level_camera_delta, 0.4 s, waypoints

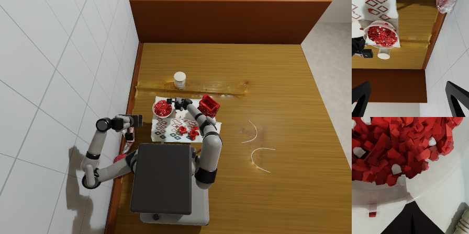R -22 1295 758, -36 91 19, 8 -17 98, 0. L -273 964 483, 2 83 55, -100 1 2, 90. Camera 1315, -2 89 46, 100 2 0

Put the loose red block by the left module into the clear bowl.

R500498497500500499523 L500500500500500500499
